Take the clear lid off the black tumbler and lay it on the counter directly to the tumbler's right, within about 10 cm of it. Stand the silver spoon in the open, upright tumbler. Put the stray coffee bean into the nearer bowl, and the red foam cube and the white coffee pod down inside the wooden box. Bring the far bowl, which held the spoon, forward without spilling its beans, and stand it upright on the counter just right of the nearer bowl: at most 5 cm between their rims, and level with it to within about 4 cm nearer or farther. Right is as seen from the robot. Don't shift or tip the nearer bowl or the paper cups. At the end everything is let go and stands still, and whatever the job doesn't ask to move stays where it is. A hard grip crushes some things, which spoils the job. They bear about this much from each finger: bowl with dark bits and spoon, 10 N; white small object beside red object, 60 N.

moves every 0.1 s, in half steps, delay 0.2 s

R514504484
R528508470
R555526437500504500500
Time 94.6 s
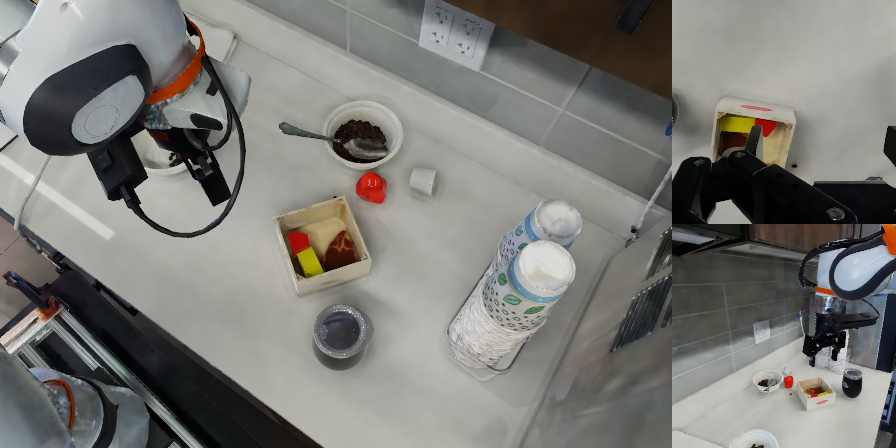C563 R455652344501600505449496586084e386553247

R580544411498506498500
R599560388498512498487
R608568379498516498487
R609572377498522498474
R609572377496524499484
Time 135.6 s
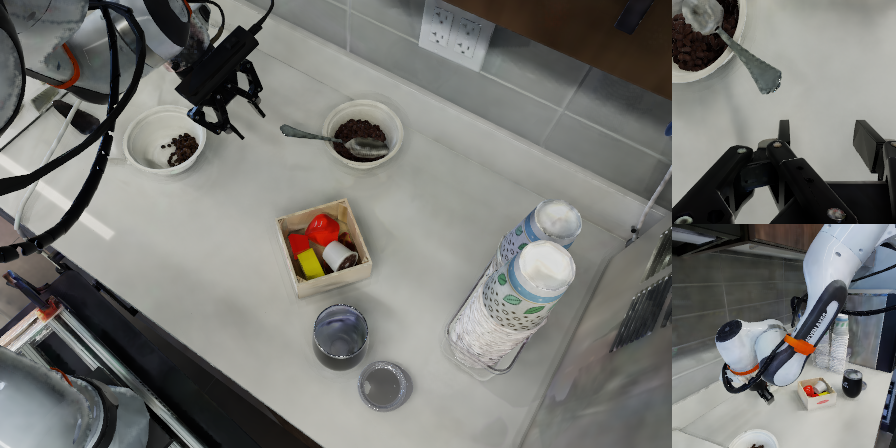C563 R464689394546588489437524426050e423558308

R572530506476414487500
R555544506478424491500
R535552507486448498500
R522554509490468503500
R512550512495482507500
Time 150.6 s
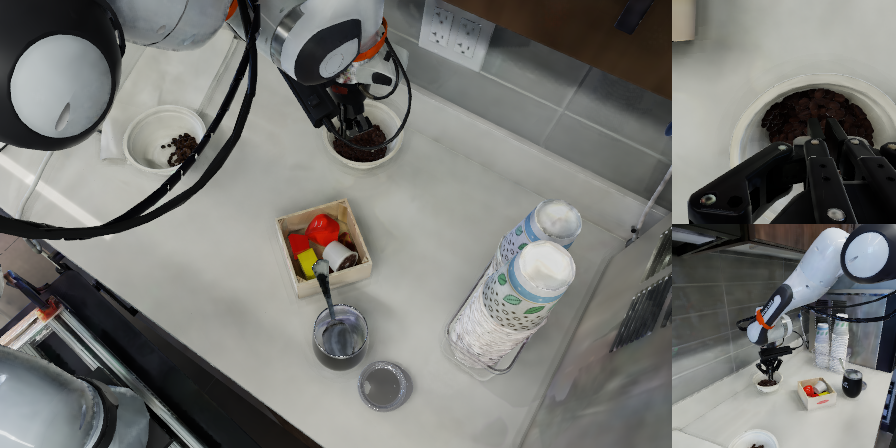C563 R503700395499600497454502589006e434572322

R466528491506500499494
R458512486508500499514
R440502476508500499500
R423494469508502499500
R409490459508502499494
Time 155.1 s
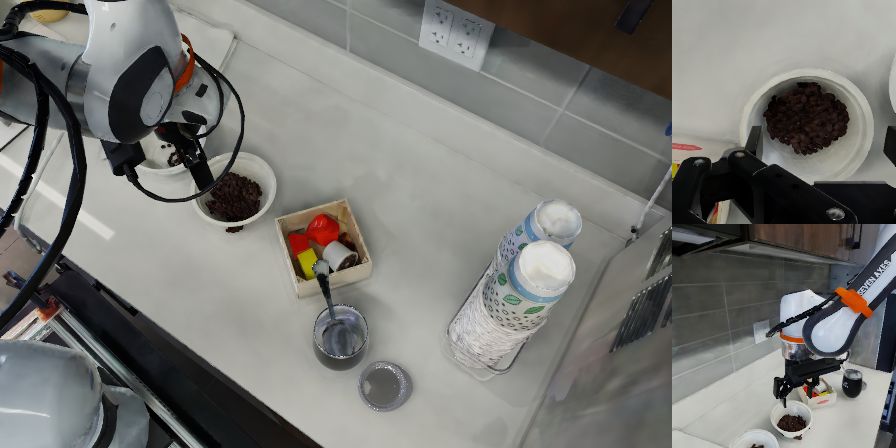C563 R443680365500600500454500589084e416547272

hold
hold
hold
hold
hold
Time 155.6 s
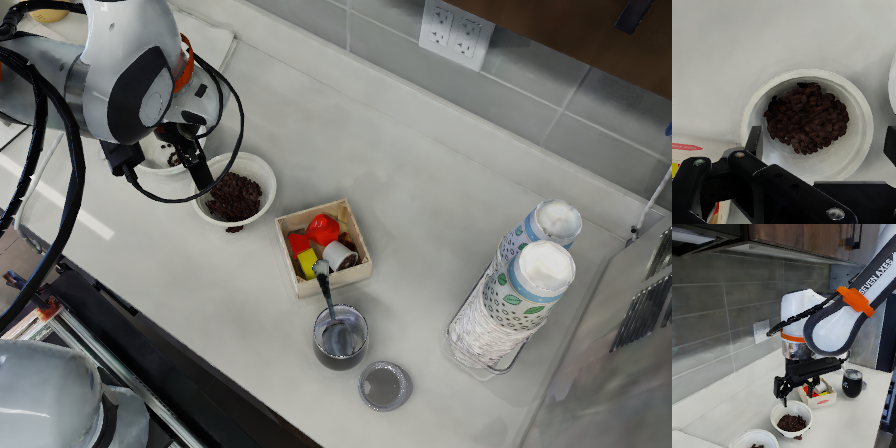C563 R443680364500600500454500589084e416547271

hold
hold
hold
hold
hold
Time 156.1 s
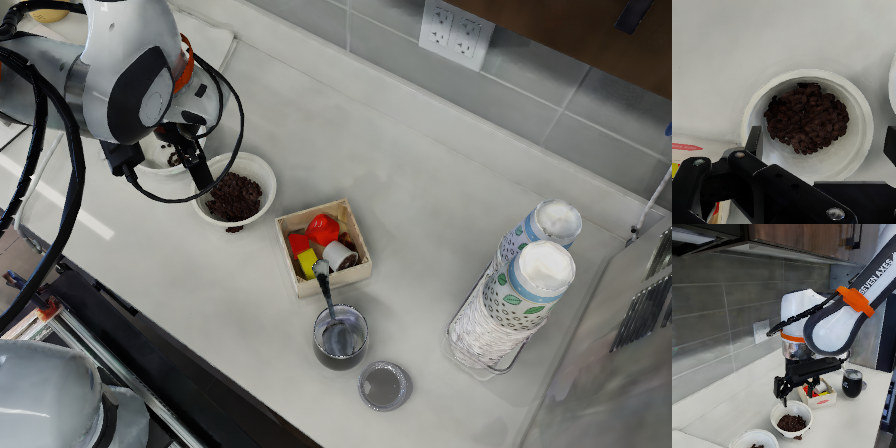C563 R443680364500600500454500589084e416547271

hold
hold
hold
hold
hold
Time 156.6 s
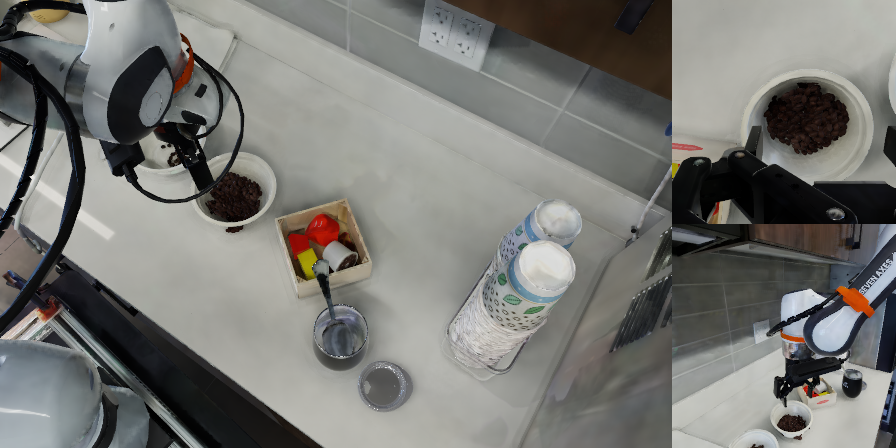C563 R443680364500600500454500589084e416547271

done
